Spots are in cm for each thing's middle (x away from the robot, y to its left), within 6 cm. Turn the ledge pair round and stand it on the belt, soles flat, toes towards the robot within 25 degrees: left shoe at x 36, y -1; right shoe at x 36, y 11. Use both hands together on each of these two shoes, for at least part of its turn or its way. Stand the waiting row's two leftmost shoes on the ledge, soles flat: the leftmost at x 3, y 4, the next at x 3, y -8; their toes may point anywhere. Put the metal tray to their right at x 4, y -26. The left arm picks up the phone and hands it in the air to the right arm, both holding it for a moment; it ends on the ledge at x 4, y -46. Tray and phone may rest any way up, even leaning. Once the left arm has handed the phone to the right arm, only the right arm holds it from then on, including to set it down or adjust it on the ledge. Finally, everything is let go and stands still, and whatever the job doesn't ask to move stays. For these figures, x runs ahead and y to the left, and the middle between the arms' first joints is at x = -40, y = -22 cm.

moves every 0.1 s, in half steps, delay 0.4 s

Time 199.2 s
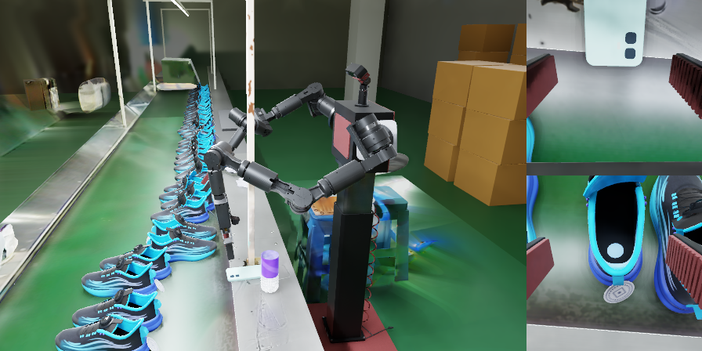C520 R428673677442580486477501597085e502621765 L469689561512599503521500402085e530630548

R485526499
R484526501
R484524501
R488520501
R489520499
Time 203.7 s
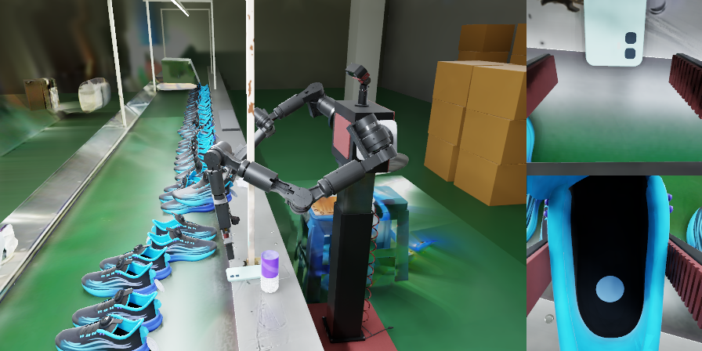C520 R444662656432569476459491591073e506620755 L469689561512599503521500402085e530630548

hold
hold
hold
R561538450501486494490e512504486
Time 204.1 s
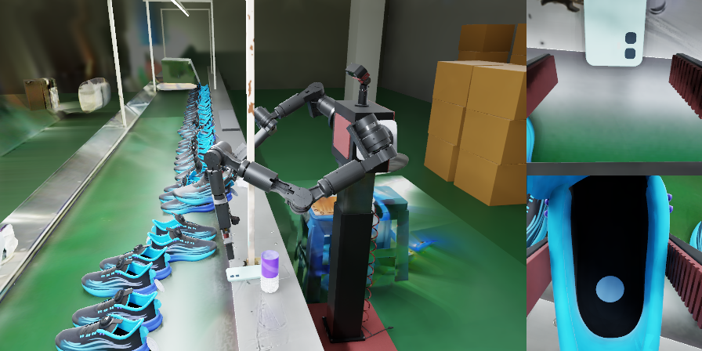C520 R445660653431568476457489590073e508619752 L469689561512599503521500402085e530630548

R707620358503454477490e534512459
R675600385501460480490e528512467
R725612392501456476490e534512464
R721608413502460474490e534510464
R650568448502472483490e524506474
R531516491
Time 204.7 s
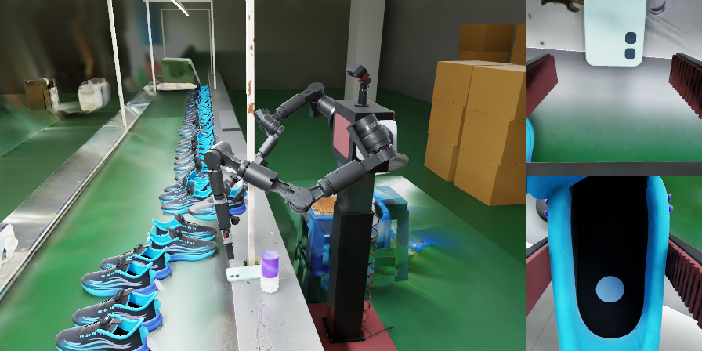C520 R467672637442573465442493581073e511620748 L469689561512599503521500402085e530630548

hold
hold
hold
R499512502
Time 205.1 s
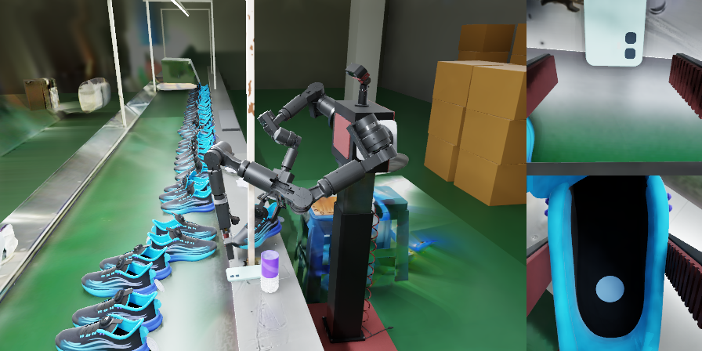C520 R499688624461580455425501566073e516621743 L469689561512599503521500402085e530630548

R500524504
R502530505
R501530507502502501490
R501524507
R501518503
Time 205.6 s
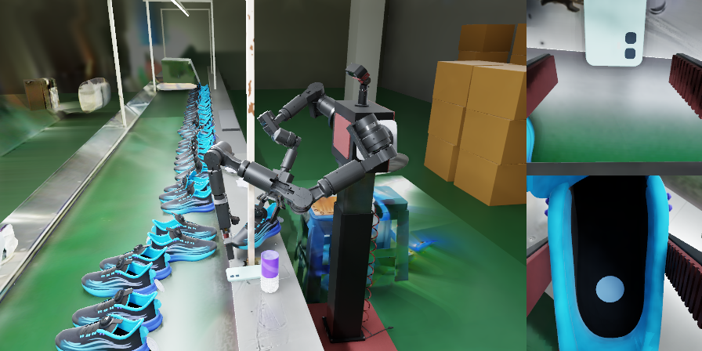C520 R499689624460580455425501567073e516622743 L469689561512599503521500402085e530630548

R500514500
R500508500500500500514e496492500
R502502501500500500514e494490499
R500500500500500500513
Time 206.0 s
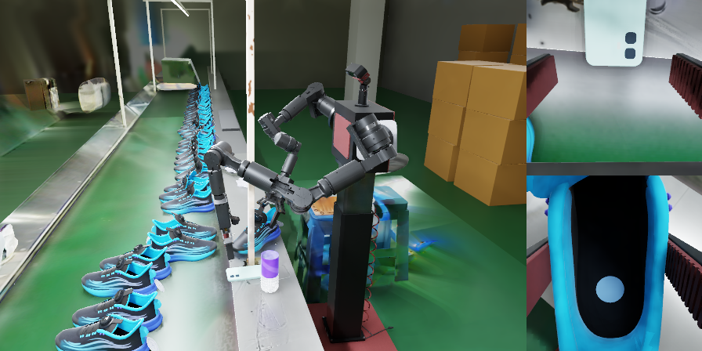C520 R499695626460580456426500567073e516624744 L469689561512599503521500402085e530630548

R500502500500500500507
hold
hold
hold
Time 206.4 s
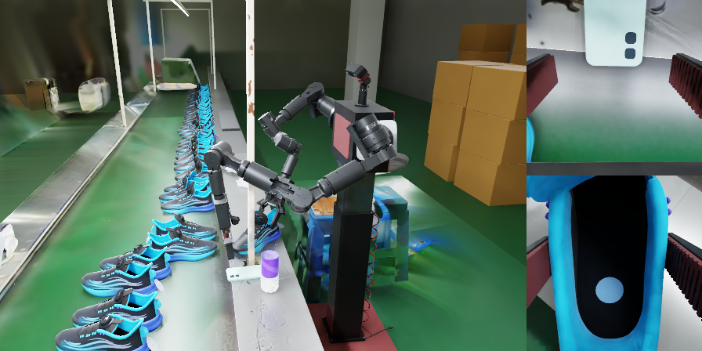C520 R499695625459580455426500567081e516623744 L469689561512599503521500402085e530630548

R512476513
R525452526
R532436534
R533432537
R533430537
R533430537
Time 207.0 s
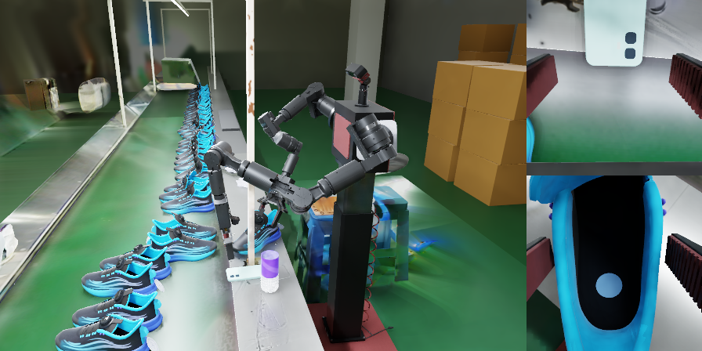C520 R501693627459580456426500567084e515623745 L469689561512599503521500402085e530630548

R519458521
R504486504
Re496490500
Re496490500
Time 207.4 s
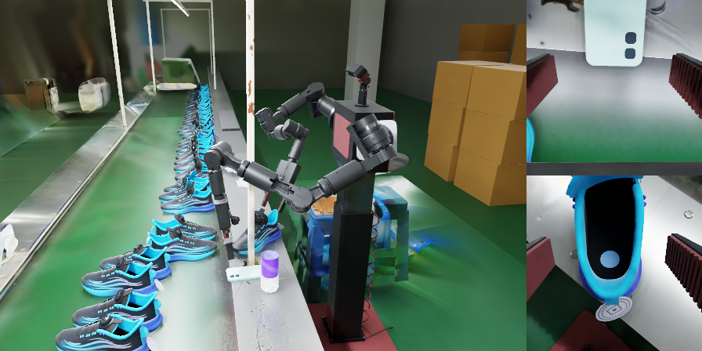C520 R507679635459580456426500567084e511619747 L469689561512599503522500402085e530630548

hold
hold
hold
R472500511501506498500e493498510
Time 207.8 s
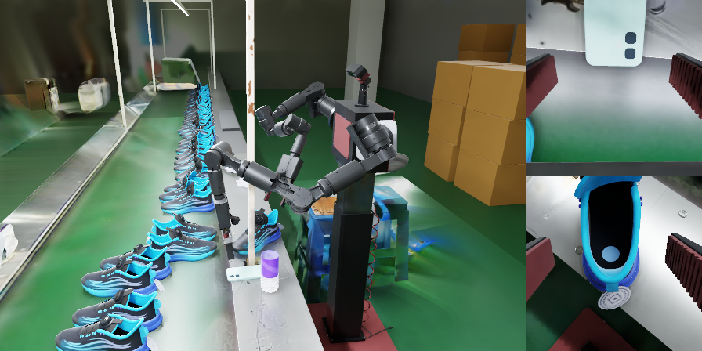C520 R509676636459580455426500567084e510616747 L469689561512599503522500402085e530630548

R397498544504520496500e476498535
R307498597506538492500e458500569
R240496655507554490500e448498599
R219490705508560488500e446492616
R330492636505538491500e467494573
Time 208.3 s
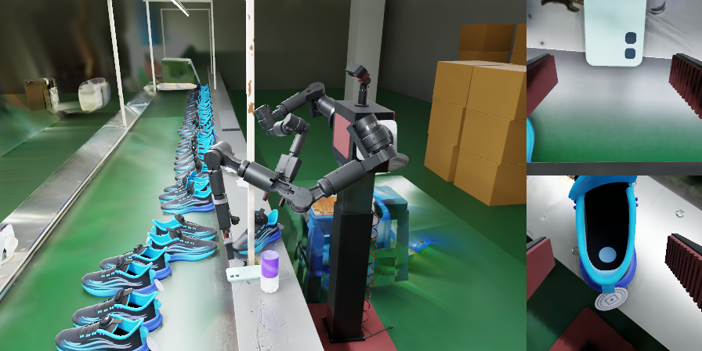C520 R501675639458581458429500571084e507616752 L469689561512599503522500402085e530630548

R349486648502536492500e474490574
R333478689503542490500e472486591
R330472707502546492500e474482595
R401480634500528496500e486486563
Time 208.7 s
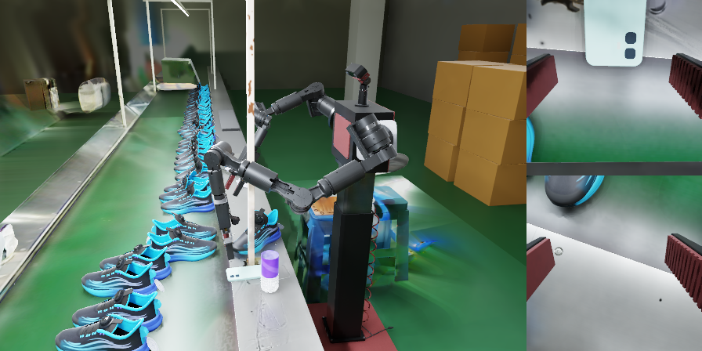C520 R453673671452585478458499591084e499614769 L469689561512599503522500402085e530630548

R461492554499510497500e495494527
R492498512
hold
hold
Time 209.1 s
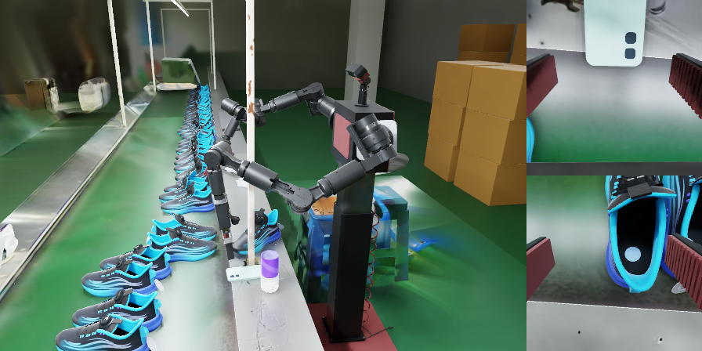C520 R427669701453588490479500598084e495613782 L469689561512599503522500402085e530630548

hold
R496510498
R491522500
R488528501
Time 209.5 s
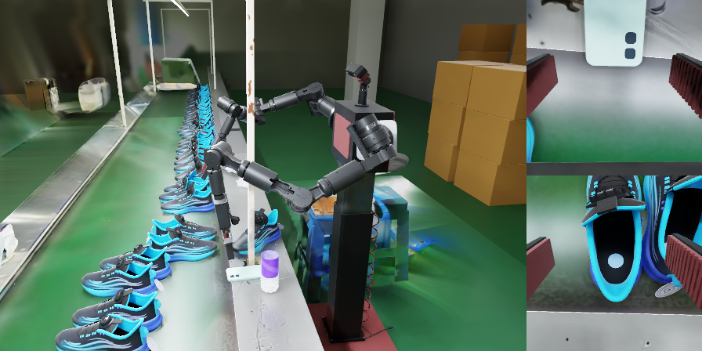C520 R424669705454588491482500598084e494612785 L469689561512599503522500402085e530630548

R488528501
R488528501
R488528501
R493522501
R493520501
